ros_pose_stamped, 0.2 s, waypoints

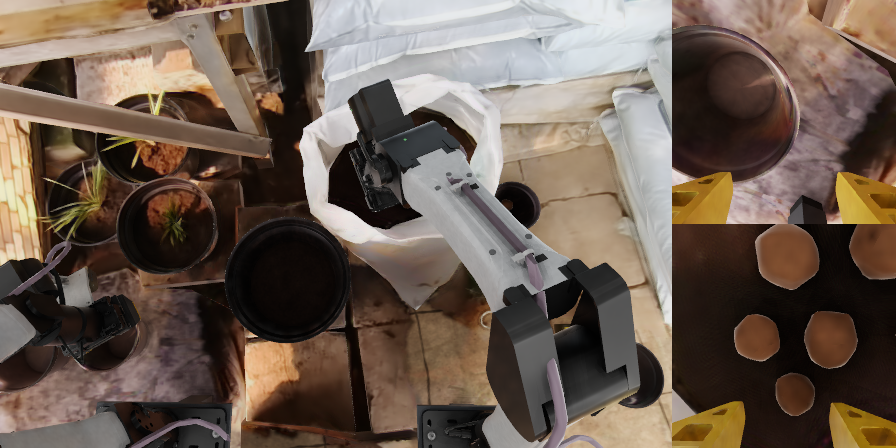R 399 -77 205, 23 10 -97, -89 -37 -25, 42. L 156 379 98, -1 0 -100, 51 -86 0, 52. Camera 166 -21 881, 22 1 -97, 1 -100 -1
right_pose: {position: {x: 0.3990, y: -0.0770, z: 0.2047}, orientation: {x: -0.825, y: 0.550, z: -0.069, w: 0.106}}
right_gripper: {position: 0.0419}
left_pose: {position: {x: 0.1560, y: 0.3789, z: 0.0976}, orientation: {x: -0.964, y: -0.266, z: 0.007, w: 0.000}}
left_gripper: {position: 0.0518}

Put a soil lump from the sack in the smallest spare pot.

right_pose: {position: {x: 0.3980, y: -0.0731, z: 0.1833}, orientation: {x: -0.828, y: 0.547, z: -0.067, w: 0.101}}
right_gripper: {position: 0.0377}
left_pose: {position: {x: 0.1556, y: 0.3782, z: 0.0972}, orientation: {x: -0.963, y: -0.268, z: 0.012, w: -0.005}}
left_gripper: {position: 0.0530}
